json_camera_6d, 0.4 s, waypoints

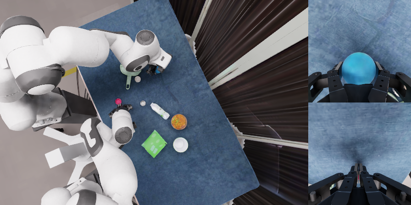R -181 22 1144, -19 -33 93, -91 40 -4, 1. L 17 -186 1135, 15 19 97, -52 85 -8, 56. Camera 1165, 0 -10 -99
{"right": {"position": [-0.181, 0.022, 1.144], "rotation": [0.361, 0.855, 0.373, -0.914, 0.404, -0.042], "gripper": 0.001}, "left": {"position": [0.017, -0.186, 1.135], "rotation": [0.843, 0.488, -0.228, -0.516, 0.852, -0.085], "gripper": 0.056}}

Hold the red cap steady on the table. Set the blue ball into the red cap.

{"right": {"position": [-0.181, 0.023, 1.144], "rotation": [0.360, 0.855, 0.373, -0.914, 0.404, -0.043], "gripper": 0.000}, "left": {"position": [0.015, -0.186, 1.121], "rotation": [0.843, 0.488, -0.227, -0.516, 0.852, -0.085], "gripper": 0.016}}
